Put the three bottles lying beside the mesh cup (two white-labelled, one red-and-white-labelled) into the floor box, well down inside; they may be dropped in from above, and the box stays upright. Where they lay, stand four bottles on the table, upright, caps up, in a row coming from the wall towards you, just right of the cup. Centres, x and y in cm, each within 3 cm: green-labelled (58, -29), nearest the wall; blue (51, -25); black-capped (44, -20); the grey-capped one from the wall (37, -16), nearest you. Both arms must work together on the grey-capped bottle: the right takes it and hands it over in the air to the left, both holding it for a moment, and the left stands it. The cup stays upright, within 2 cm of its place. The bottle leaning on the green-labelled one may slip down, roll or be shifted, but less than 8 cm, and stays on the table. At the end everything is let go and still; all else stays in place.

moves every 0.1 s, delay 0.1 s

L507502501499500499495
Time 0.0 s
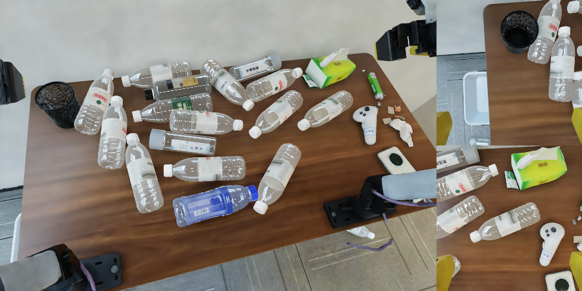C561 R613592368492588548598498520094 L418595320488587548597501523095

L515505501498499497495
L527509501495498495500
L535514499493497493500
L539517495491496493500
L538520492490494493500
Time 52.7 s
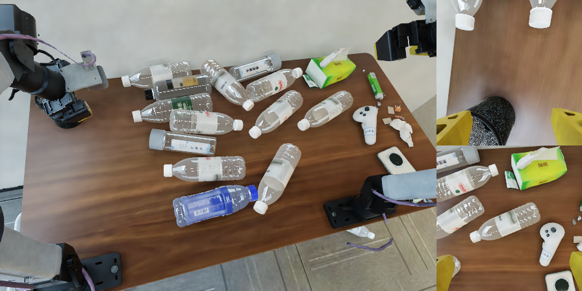C561 R613592368492588548598498520094 L441634347525588539542527413062

L545513503495513493500
L540512504496511494500
L528507504497507495500
L519510506498504496500
L513513507498502497500
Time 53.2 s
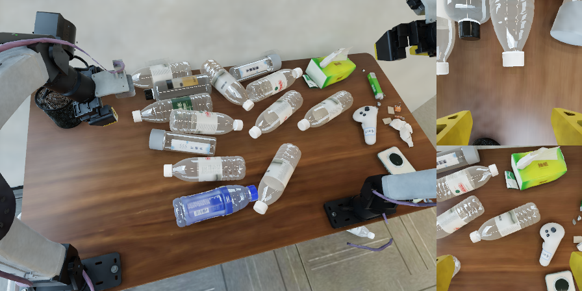C561 R613592368492588548598498520094 L453638347534588532532522408062

L513515507498501497500
L512515504497501497500
L511516502497500497500
L509516500496500497500
L510517500496500497500
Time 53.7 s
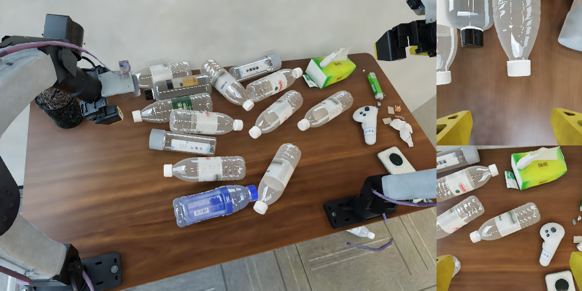C561 R613592368492588548598498520094 L455641350534588534531524408062

L510516500496500497500
L510516499496500498500
L510515499496500498500
L508514499495500498500
L506512498495500498500
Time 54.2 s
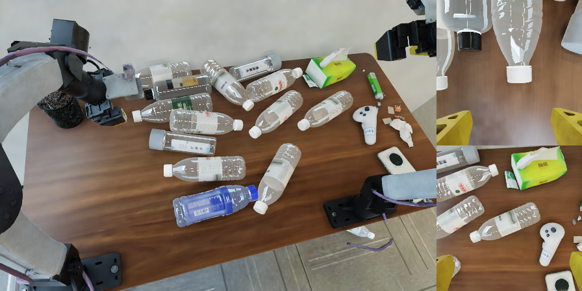C561 R613592368492588548598498520094 L456644351535587534531524408062

L505511497495500498500
L505508497496500498500
L505508497496500498500
L505508497496500498500
L505508496496500498500
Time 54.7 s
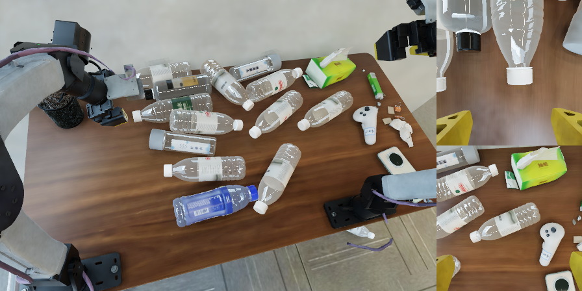C561 R613592368492588548598498520094 L456644351535587534531524408062

L505509496495500498500
L505509496495500498500
L505508496495500498500
L505508496495500498500
L505508496495500498500
L505508496495500498500
L508516497495500498500
L511522499495500498500
L516531501495499498500
L518538504496499498500
L517539506497498499500
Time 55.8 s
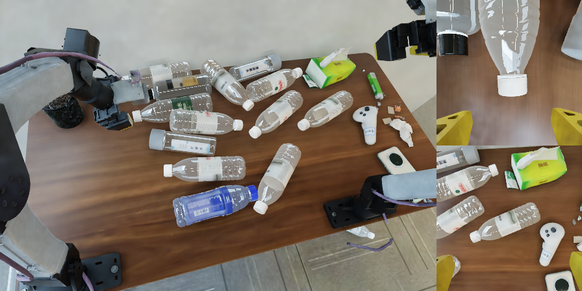C561 R613592368492588548598498520094 L459651351536589530531519407062

L515537508498498499500
L511527508
L508520508
L505513506
L503509505
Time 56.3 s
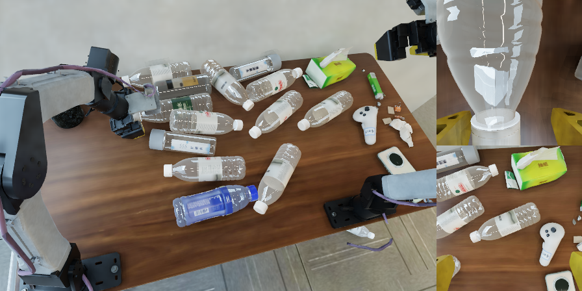C561 R613592368492588548598498520094 L465663353537589527532516406062

L501507503500499501460
L500506501499499501460
L500506500499499502460
L500505499498500502470
L499505499499500502470
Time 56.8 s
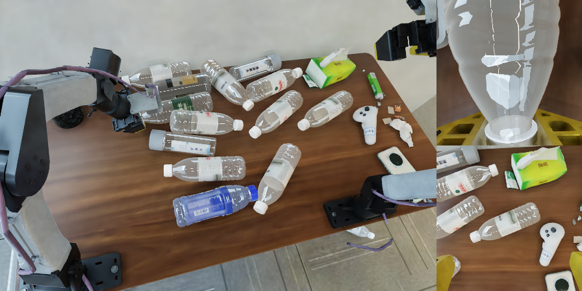C561 R613592368492588548598498520094 L465664354537588528532516407031

L499505499499500502470
L494498500501500502490
L489491502503500502490
L481486499502500505490
L475481496501501507490
L465474492500500511490
L460468491500500513490
L457460490499501517490
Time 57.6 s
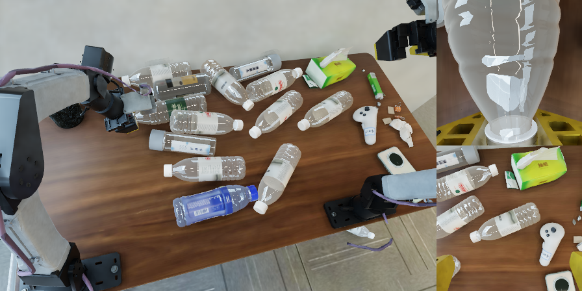C561 R613592368492588548598498520094 L458661351531591527532517407031

L456457488497501519490
L455453486495501522490
L454452482493501524490
L461450483495502523490
L468448485497504521490
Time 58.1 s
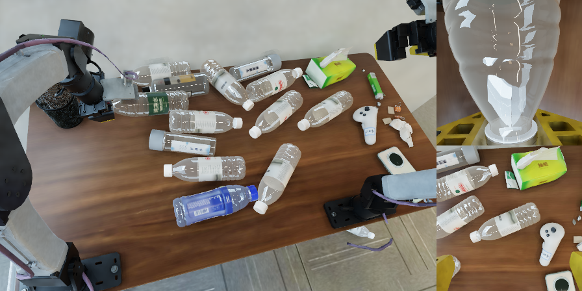C561 R613592368492588548598498520094 L444645350511597524526520406031

L474447488498506519490
L477447491499507519490
L478448495499508520490
L477451498499509521490
L477455502498510522490
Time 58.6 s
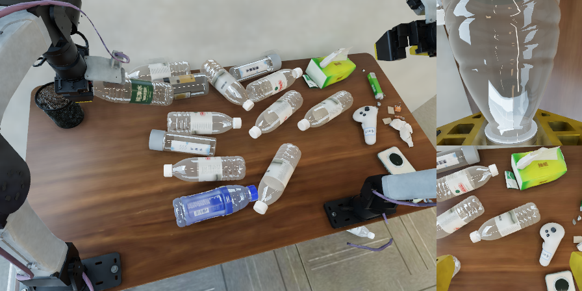C561 R613592368492588548598498520094 L437628351494596526517527405031

L477461506497510523490
L476467508496510524490
L476467509496510525490
L477464511498510527490
L478462513498509528490
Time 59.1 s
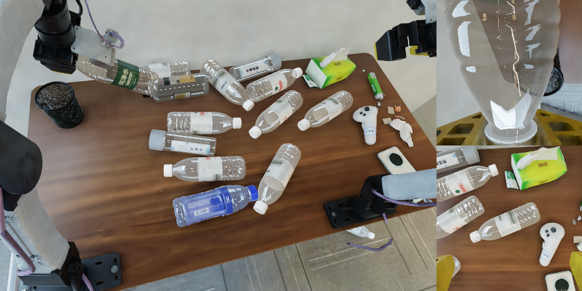C561 R613592368492588548598498520094 L429610359472591532497532405031

L479462513499509529490
L480463513499509531490
L483466510498508532490
L486467510498507533490
L491472512497505533490
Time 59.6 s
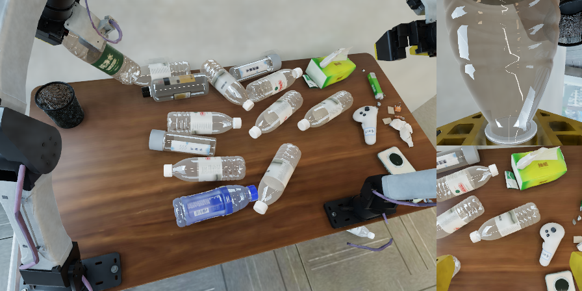C561 R613592368492588548598498520094 L425598366452579539477532408031

L494477513497503534490
L500489516496501534490
L504499517495500534490
L506510519495499529490
L505517518495499525490
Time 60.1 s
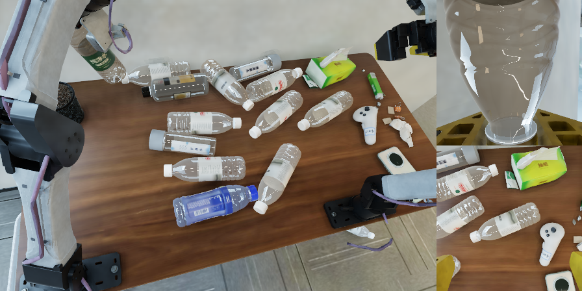C561 R613592368492588548598498520094 L428594373431560540462517409031

L501515514497498519490
L499511510499498516490
L499506509500498513490
L500506507500498511490
L500505506500498510490
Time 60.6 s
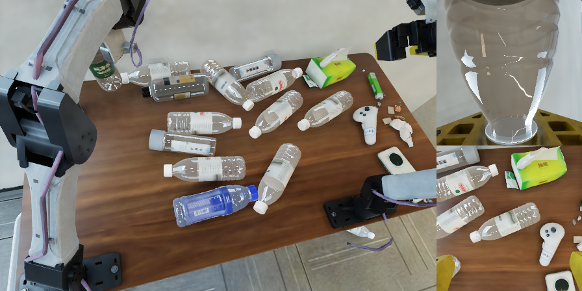C561 R613592368492588548598498520094 L431603378422551538459506409031

L500505504499499509490
L498505502499498508490
L498505501500498507490
L497505501500498507490
L497506500500499507490
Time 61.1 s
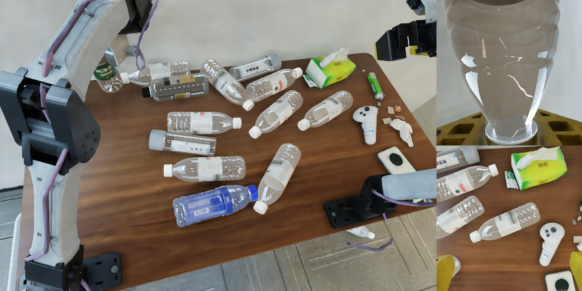C561 R613592368492588548598498520094 L431606379421549537459503409031

L497501500501499506490
L497495499502499505490
L497485499503499505490
L497485498503499505490
L497485497502499505490
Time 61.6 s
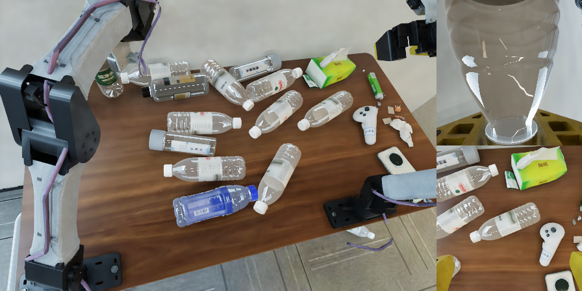C561 R613592368492588548598498520094 L431611380421549536459502409031

L497485497502499505490
L497485496502499505490
L497485496502499505490
L497485496502499505490
L497485497502499505490
L497485497502499505490
L497486497502499505490
L497487497502499504490
L498487497502499504490
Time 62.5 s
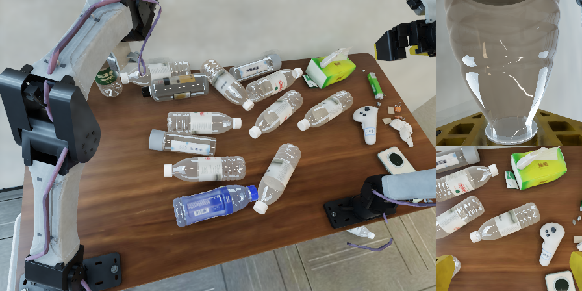C561 R613592368492588548598498520094 L431610380420548536460502409031

L498487497502499504490
L498487497502499504490
L498488497501499504490
L497488497501499503490
L497488497502499503490
L498488498502499503490
L498488498502499503490
L497488497501499503490
L498488497502499503490
L494488498500500505490
L491488497499500507490
L490490497498500508490
L489491496499500507490
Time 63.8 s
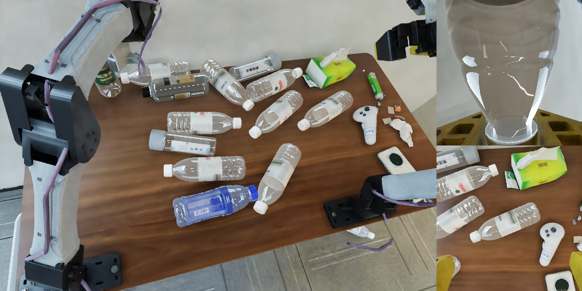C561 R613592368492588548598498520094 L431611380419547536459499409031

L491488496501500506490
L491486496503499505490
L492484497504498504490
L492487497504498504490
L492488496503498504490
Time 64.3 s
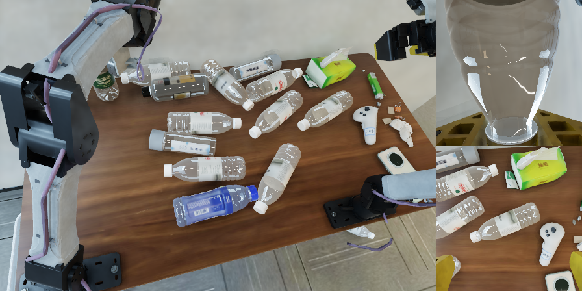C561 R613592368492588548598498520094 L431613380419545537457497410031

L492490495502498504490
L492488495502498503532
L492488495502498503532
L494491496501499502528
L495493496
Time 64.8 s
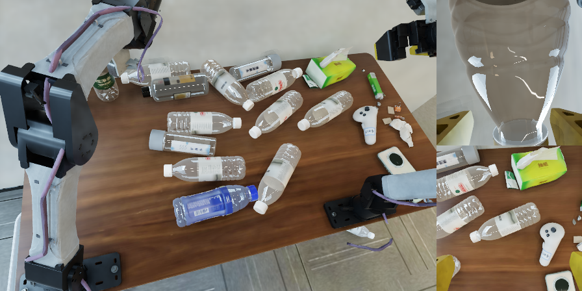C561 R613592368492588548598498520094 L431614380418544537457497410061

L495492496
L496493497
L497494498501499500500
L498496498
L499496498
L499496498
L498496498
L497496498
L497496498
L498496498
L498496498
L498496498
L497496498
L497496498
L498496498
L498496498
L498496498
L497496498
L500492497501500500513
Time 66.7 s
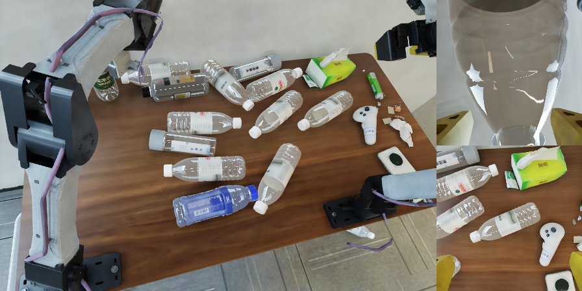C561 R613592368492588548598498520094 L431615380418545537457497410061

L502487496501500501513
L507479493501500501507
L510471491
L516461489502499503500
L518461487501499504500
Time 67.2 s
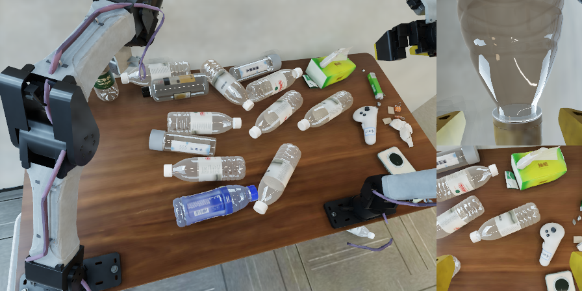C561 R613592368492588548598498520094 L434607380420544540457501410073

L522472483500500502500
L525484478499501500500
L528492475499502497500
L532492476502502494500
L534494477505502490521
